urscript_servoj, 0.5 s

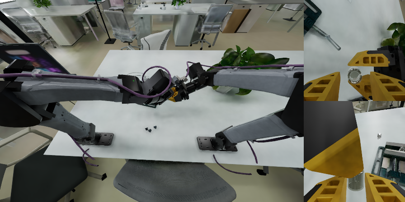R joints 26 89 55 -33 -66 -54, 210 -80 168, -25 89 -38, 96 20 -18, 20. L joints -71 95 74 -25 -22 -92, 205 -58 188, 56 -49 -67, 26 -66 70, 37. Camera -79 2 554, 55 4 -83, 4 -100 -2
servoj([0.4519, 1.5504, 0.9573, -0.5726, -1.1463, -0.9350]) # right
rq_move(199) # right
servoj([-1.2395, 1.6600, 1.2921, -0.4324, -0.3814, -1.6024]) # left
rq_move(153) # left

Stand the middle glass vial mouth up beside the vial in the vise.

servoj([0.4531, 1.5652, 0.9580, -0.5786, -1.1414, -0.9386]) # right
rq_move(211) # right
servoj([-1.2350, 1.6812, 1.2971, -0.4326, -0.3715, -1.5929]) # left
rq_move(154) # left
